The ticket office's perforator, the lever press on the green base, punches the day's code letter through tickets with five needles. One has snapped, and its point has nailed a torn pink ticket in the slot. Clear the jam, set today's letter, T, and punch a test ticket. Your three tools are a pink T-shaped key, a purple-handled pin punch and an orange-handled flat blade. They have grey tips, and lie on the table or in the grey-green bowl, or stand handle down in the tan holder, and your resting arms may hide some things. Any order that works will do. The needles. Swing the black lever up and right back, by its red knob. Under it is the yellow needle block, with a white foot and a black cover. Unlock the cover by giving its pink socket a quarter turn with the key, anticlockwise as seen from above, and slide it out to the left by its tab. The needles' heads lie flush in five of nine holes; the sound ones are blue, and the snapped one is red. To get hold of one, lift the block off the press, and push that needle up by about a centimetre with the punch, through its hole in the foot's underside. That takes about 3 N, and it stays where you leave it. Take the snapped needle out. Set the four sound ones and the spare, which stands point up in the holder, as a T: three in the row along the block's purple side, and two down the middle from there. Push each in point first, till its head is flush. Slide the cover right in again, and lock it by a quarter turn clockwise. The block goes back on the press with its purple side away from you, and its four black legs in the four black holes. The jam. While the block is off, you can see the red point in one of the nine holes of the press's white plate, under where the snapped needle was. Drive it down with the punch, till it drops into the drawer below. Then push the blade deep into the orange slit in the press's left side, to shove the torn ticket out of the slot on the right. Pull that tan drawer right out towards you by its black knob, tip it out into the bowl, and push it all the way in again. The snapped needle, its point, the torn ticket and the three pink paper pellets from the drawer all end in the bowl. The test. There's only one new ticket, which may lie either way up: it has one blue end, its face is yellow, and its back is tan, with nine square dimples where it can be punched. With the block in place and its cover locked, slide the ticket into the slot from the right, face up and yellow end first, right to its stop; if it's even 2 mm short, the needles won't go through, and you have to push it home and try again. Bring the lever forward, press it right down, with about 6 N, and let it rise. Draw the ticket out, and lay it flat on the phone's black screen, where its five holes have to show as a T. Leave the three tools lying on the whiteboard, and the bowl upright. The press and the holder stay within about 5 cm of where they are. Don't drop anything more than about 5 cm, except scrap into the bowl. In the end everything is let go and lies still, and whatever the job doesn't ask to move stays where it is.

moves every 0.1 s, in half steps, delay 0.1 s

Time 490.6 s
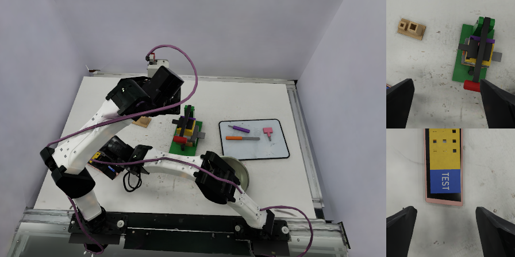C558 R422710344435565539550499587070 L471654372498564577600504499078

R506484487
R502482489
R501480490
R501478494
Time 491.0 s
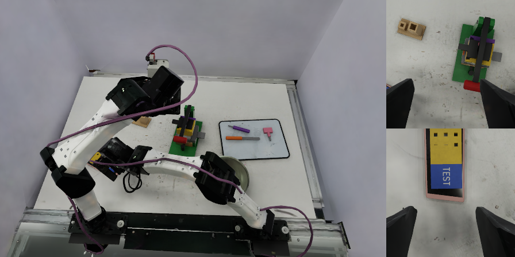C558 R423712343436567538549498587070 L471654372498564577600504499078

R500472500503500508500
R498472504503500508500
R496480505502502506500
R493492507
